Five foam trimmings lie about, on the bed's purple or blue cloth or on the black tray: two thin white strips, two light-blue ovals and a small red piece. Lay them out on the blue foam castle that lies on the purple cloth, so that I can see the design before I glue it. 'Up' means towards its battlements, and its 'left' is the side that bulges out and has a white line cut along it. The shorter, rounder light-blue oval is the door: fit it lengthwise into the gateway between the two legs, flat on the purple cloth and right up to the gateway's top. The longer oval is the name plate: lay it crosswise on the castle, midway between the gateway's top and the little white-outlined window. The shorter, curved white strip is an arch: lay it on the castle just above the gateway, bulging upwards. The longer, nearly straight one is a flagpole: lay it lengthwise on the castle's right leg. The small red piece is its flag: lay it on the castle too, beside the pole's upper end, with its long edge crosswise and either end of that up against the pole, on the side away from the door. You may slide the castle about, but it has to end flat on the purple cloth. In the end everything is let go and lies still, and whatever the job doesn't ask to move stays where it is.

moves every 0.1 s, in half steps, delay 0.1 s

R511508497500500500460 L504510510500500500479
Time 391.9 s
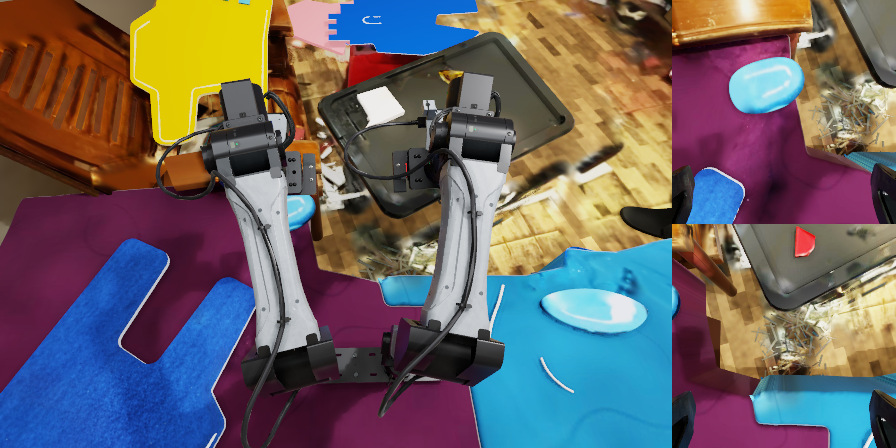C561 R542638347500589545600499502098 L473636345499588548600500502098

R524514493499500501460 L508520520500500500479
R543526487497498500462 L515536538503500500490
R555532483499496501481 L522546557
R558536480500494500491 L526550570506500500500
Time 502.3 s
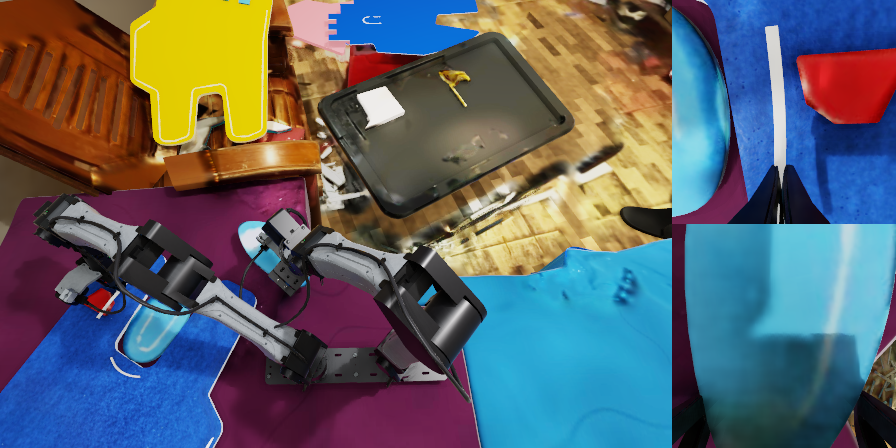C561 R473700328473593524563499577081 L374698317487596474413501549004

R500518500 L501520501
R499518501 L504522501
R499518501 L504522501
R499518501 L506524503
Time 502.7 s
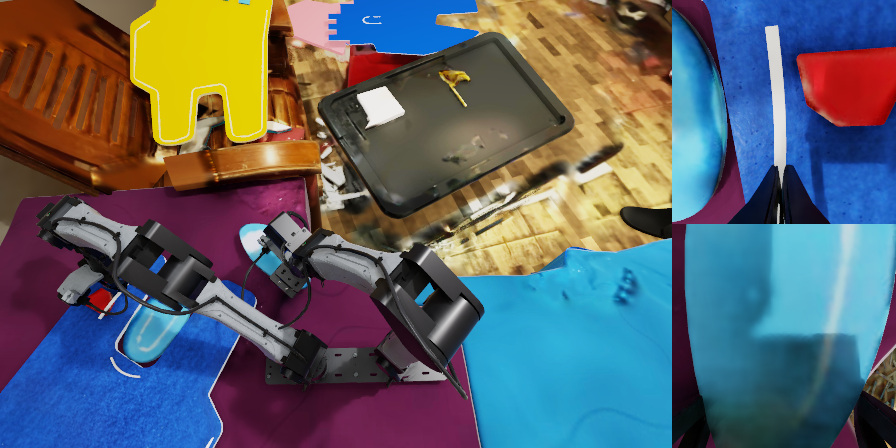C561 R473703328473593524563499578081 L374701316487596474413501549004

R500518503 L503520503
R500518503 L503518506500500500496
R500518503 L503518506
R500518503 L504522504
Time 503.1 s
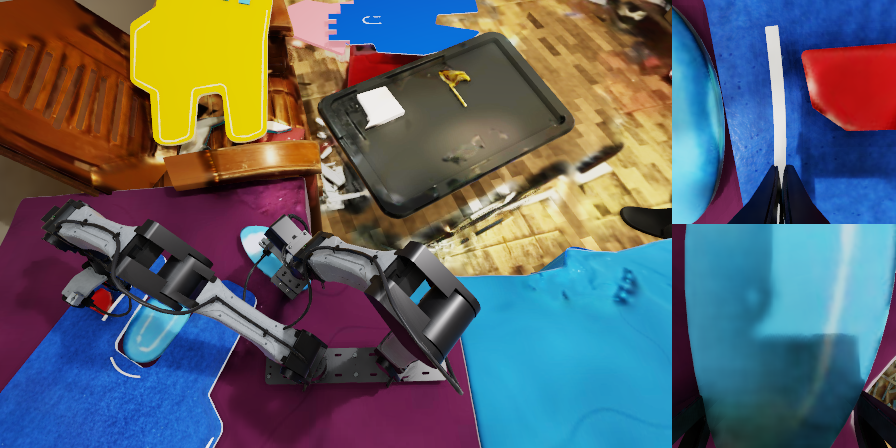C561 R473706328473593524563499578081 L375703316488596474413502549004

R500518503501502501490 L507524504
R500518503 L508526503
R500518506 L507524504
R500518506 L507522504
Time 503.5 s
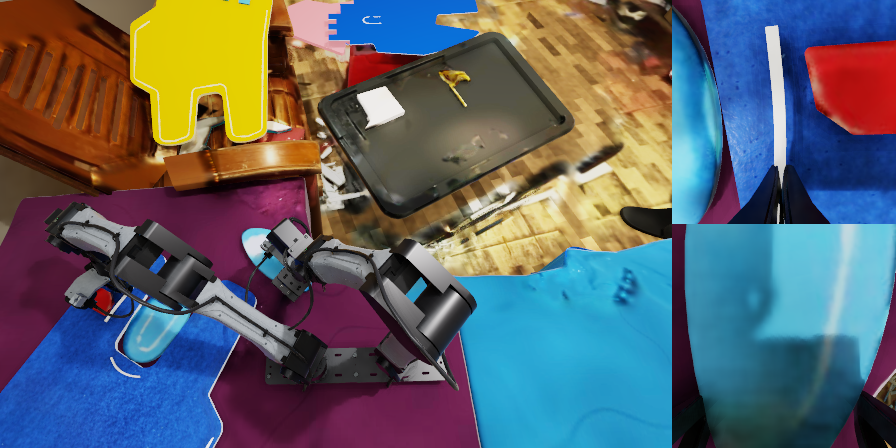C561 R474708327472593524563499578081 L375705316488596474413502549004

R500512506 L506518506
R501506504 L507518504
R501504504 L504520504
R503504503 L504524504
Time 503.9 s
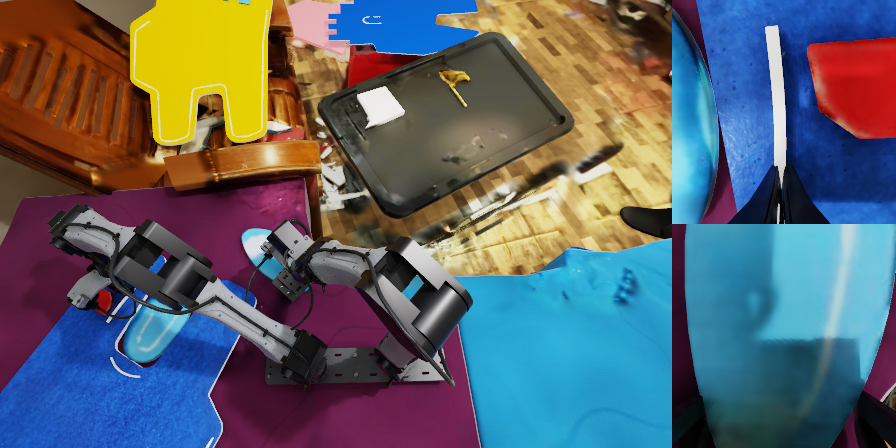C561 R473710328472593524563499578081 L375707316488596474413502549004

R504506501 L504524504
R504504501 L504524504
R504504501 L506526503
R504504501 L504526504
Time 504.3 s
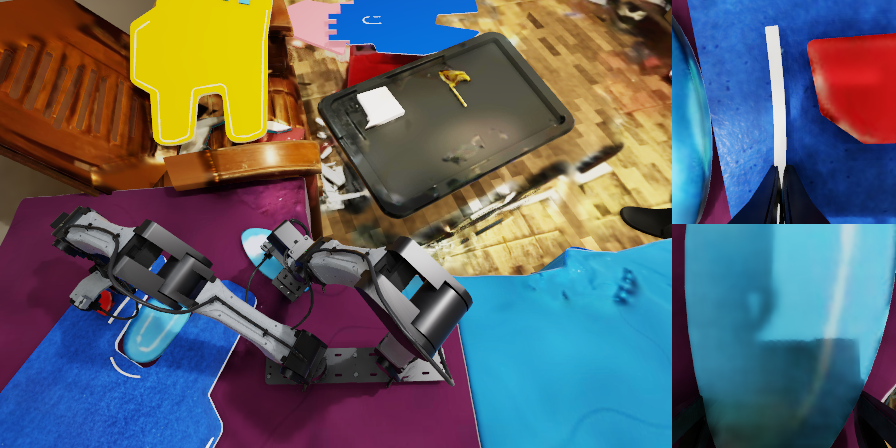C561 R473710328472593524563499578081 L375709316487596474413502549004

R504504501 L506530506
R504504501 L506534506
R503504500 L507538504
R500500500 L500500500500500500496
hold
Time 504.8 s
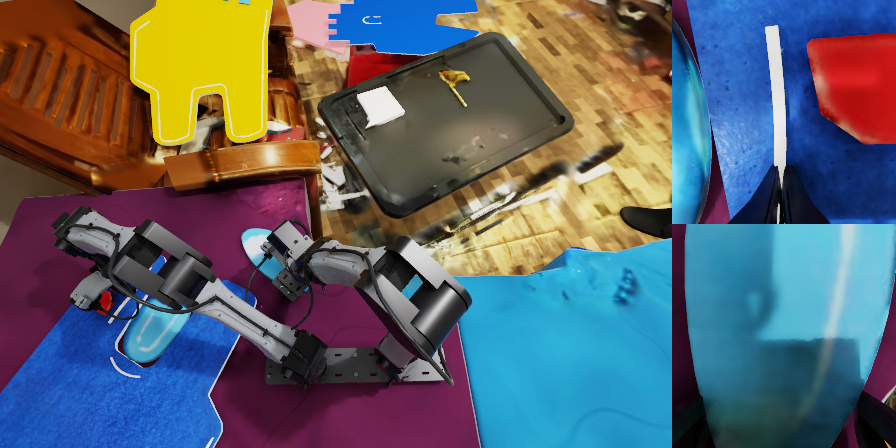C561 R473710328472593524563499578081 L375709316487596474413502549004

hold
L497502503
L497502503
L496504504
L493504504
L493504504
L494506506
L494506506
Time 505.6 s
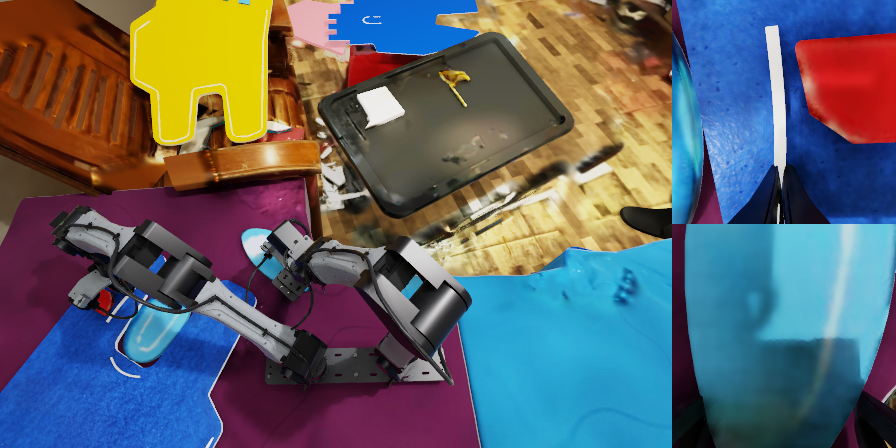C561 R473710328472593524563499578081 L374709317486596474413500549004

L491506506
L490504507
L491504506
L497504503
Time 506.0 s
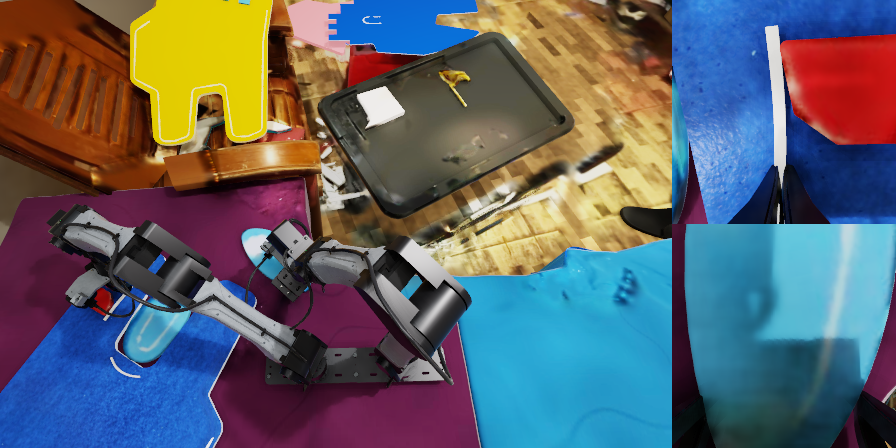C561 R473710328472593524563499577081 L371709318485596474413500549004

L501504501
L504504499
L504504499
L504504499
